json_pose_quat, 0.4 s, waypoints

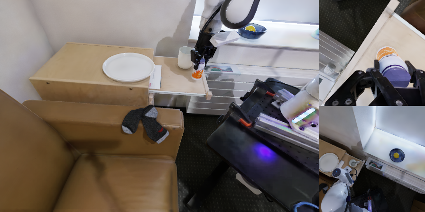R 435 23 24, -3 0 -100, 21 98 0, 49. Camera 107 628 417, 48 -50 -72, -68 -73 5
{"arm": {"position": [0.435, 0.023, 0.024], "rotation": [0.013, -0.108, -0.994, 0.001], "gripper": 0.049}}

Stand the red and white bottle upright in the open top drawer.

{"arm": {"position": [0.450, 0.027, 0.000], "rotation": [0.000, -0.110, -0.994, 0.001], "gripper": 0.009}}
